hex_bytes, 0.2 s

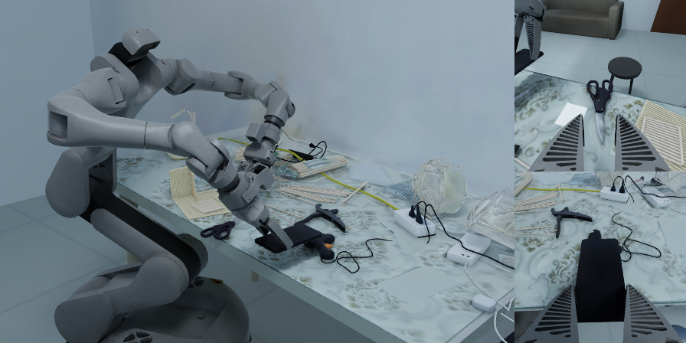R 49 702 1424, 47 79 39, 63 1 -78, 85. L -45 704 1745, -37 68 -63, -86 1 51, 55. Camera 792, 0 34 94, 100 0 0

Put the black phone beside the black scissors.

7E26A581D855800784A11800800800800800800877
